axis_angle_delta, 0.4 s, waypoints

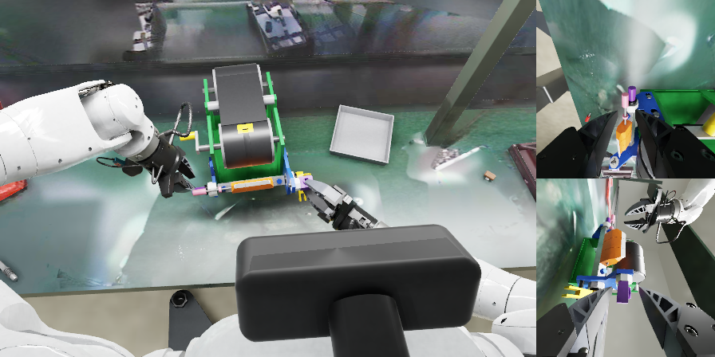R 404 -73 144, 70 72 4, -7 1 100, 43. L 429 197 155, 3 -35 -94, 99 10 -1, 37. Camera 11 48 872, 50 -3 -87, -5 -100 0

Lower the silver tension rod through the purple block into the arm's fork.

right position: -1.6 -1.8 -0.2; rotation: 0.09 0.37 -0.92 0.3; gripper: 4.4
left gripper: 3.8
